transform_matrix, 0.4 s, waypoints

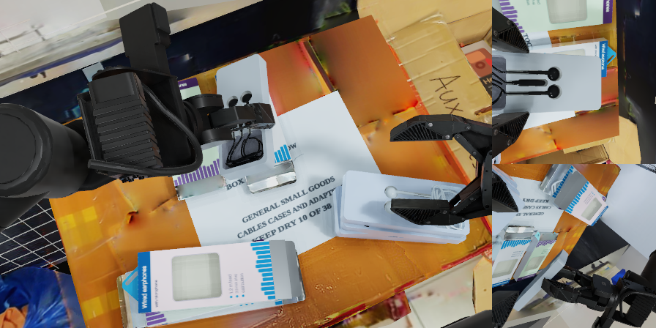R 309 -173 151, 36 88 -30, 73 -7 68, 92. L 425 -16 127, 25 -51 -82, -15 -86 49, 72. Camera 164 54 698, 34 -10 -94, -28 -96 0
right matrix: -0.577 0.732 0.362 0.309 0.461 -0.073 0.884 -0.173 0.674 0.677 -0.296 0.151; gripper: 0.092
left matrix: 0.956 -0.152 0.251 0.425 -0.002 -0.858 -0.513 -0.016 0.293 0.490 -0.821 0.127; gripper: 0.072

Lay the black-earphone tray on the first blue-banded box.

right matrix: -0.165 0.912 0.376 0.282 0.625 -0.198 0.755 -0.207 0.763 0.359 -0.537 0.121; gripper: 0.093
left matrix: 0.924 -0.072 0.375 0.449 0.001 -0.982 -0.191 -0.037 0.382 0.177 -0.907 0.088; gripper: 0.031
